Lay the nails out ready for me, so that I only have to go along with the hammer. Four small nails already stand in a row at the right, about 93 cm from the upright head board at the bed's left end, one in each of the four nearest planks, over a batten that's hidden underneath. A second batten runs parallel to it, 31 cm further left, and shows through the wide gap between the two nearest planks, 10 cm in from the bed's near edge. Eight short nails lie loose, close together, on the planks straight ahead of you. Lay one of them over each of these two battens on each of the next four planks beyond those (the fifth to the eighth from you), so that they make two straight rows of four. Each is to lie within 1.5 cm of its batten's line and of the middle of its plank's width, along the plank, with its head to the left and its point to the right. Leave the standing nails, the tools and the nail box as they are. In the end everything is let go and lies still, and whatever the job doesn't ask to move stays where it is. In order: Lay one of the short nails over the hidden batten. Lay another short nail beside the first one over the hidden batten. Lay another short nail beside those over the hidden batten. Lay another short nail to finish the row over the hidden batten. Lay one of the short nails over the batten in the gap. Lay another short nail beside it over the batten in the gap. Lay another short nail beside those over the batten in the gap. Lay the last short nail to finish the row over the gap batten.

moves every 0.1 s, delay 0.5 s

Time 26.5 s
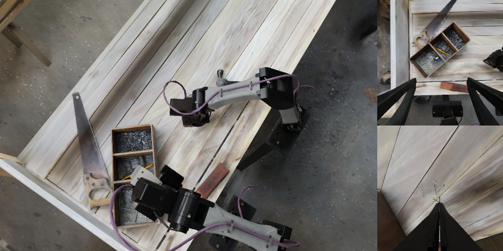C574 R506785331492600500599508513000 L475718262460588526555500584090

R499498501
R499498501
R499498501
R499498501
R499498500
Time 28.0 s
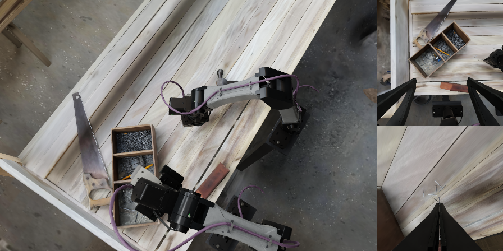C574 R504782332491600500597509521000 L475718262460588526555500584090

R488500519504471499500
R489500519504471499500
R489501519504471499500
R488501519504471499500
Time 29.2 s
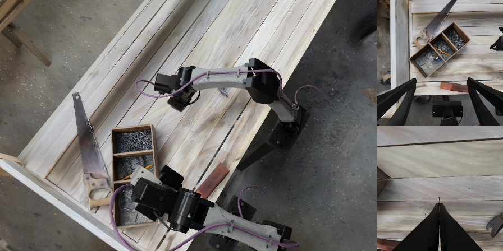C574 R492780350490599502554503584000 L475718262460588526555500584090

R493502521503471499500
R493502520503470499500
R494502520503470498500
R494502520503470498500
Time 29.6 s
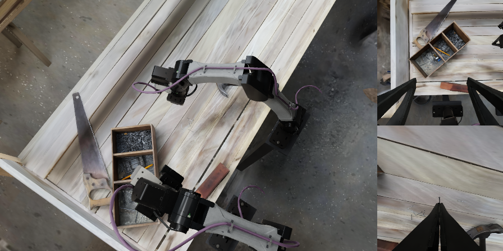C574 R490780356490599504529499596000 L475718262460588526555500584090

R495502520503471498500
R496502520503471498500
R497503521503471498500
R497503521503471498500
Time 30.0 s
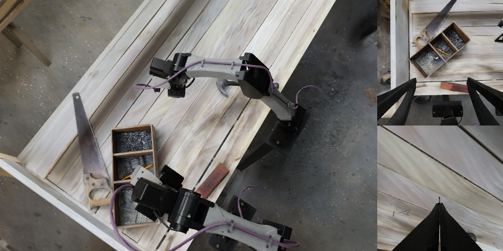C574 R488780364490599505498495600000 L475718262460588526555500584090

R500508519502471497500
R501514518501471496500
R503520513500470495500
R503524510500470494500
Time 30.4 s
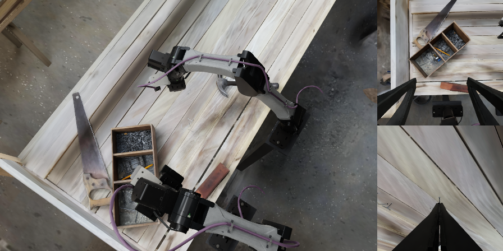C574 R486780370490599506474492596000 L475718262460588526555500584090

R504523506499470494500
R503520503499471495500
R502517499498475496500
R501515496498480497500
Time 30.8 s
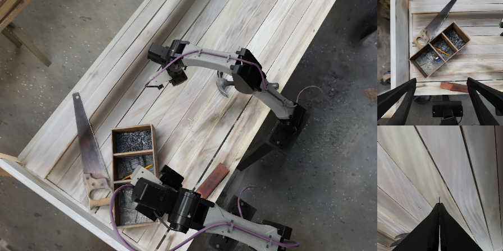C574 R486781377491599506449490585000 L475718262460588526555500584090

R500514495498484497500
R500513494498487498500
R500510495498492499500
R500510495498496499500
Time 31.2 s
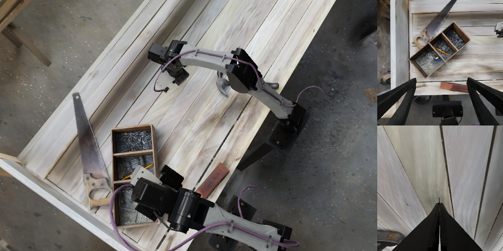C574 R488788380495600505426493567000 L475718262460588526555500584090

R500512493498498499500
R501514492497500498500
R501514492497500498500
R500512492497500498514
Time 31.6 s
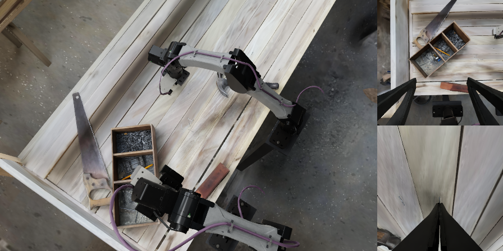C574 R488791379497600504416495554000 L475718262460588526555500584090

R500510492498500499512
R500508492498500499508
R499507492
R499506493
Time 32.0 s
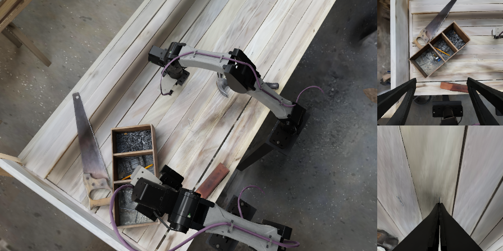C574 R489792379498600504416496553000 L475718262460588526555500584090

R499506493
R499506493
R499506494
R499506494
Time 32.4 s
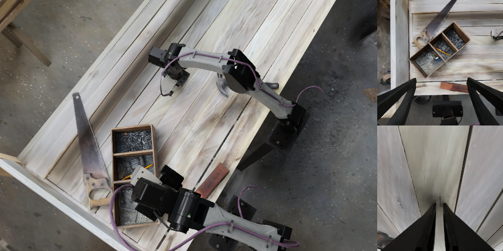C574 R489793379498600504415496553012 L475718262460588526555500584090

R499506493
R499506493
R499506493
R499506494
R499506494
R499505494
R500506494
R500506495
R500506495
R500505495
R500505495
R500505495
R500505495
R500505495
R500505495
R496489496499500503500
R492474498501500506500
R488459491502495509500
R485444483503490512500
R484442470503486513500
R485449461502484512500
R488464461501485509500
R492479459499486506500
R496487458498486504500
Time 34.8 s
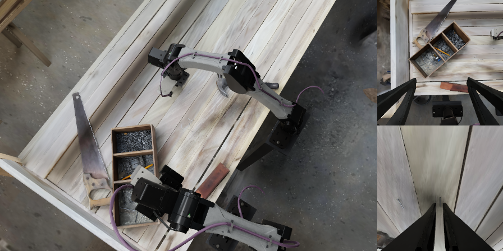C574 R488791378497600505415495552012 L475718262460588526555500584090

R497488459498487504500
R497484457498487505500
R498482456499486506500
R499481459499487506500
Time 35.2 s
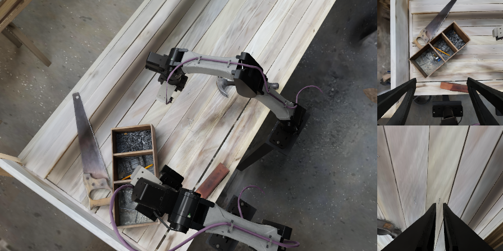C574 R485779367488599507408487538012 L475718262460588526555500584090

R501482458499487506500
R502484458498486506500
R502485466498488505500
R502488470499486504500
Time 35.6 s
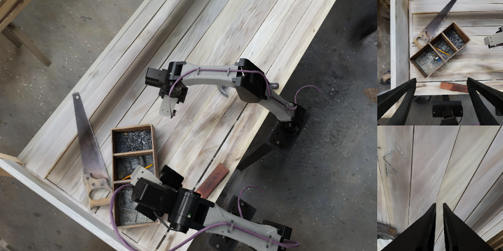C574 R486781352490599504403489523012 L475718262460588526555500584090

R503491474500485504500
R505499479500484501500
R505503485500485500500
R502504491500487500500
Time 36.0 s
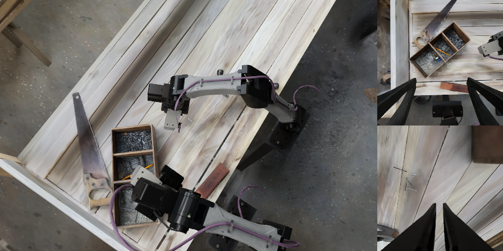C574 R488781340490599503401490511012 L475718262460588526555500584090

R502505495500490500500
R502506496500491499500
R502508496500492498500
R502509496500493498500
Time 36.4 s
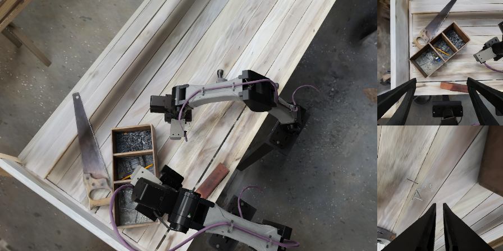C574 R491783333491600502400491497012 L475718262460588526555500584090

R503512497500493497500
R503512497500493497500
R503511498499496497500
R503510498499499497500
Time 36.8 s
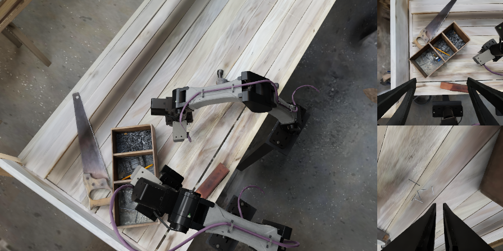C574 R491784332492600502401492487012 L475718262460588526555500584090

R503508498
R502505498
R501503498
R501502498
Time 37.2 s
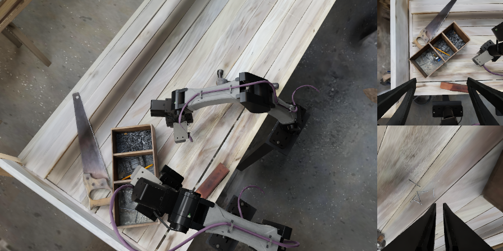C574 R492786331494600501402494482012 L475718262460588526555500584090

R501502498
R501502498
R501503498
R501502498
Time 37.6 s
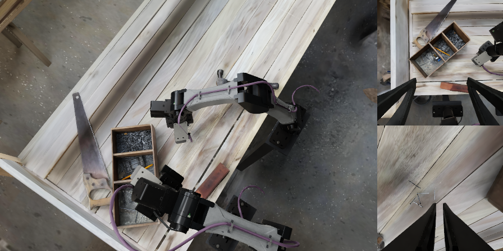C574 R492788331495600501402496481012 L475718262460588526555500584090

R501502498
R501502498
R501502498
R501501498
R501502498
R503508498499500498500
R505514498499500496500
R506518498499500495500
R507519498499500494500
R507517498499500495500
R506514498499500496500
R506514498499500496500
R508518498499500495500
R508517498499500495488
R508517498499500495488
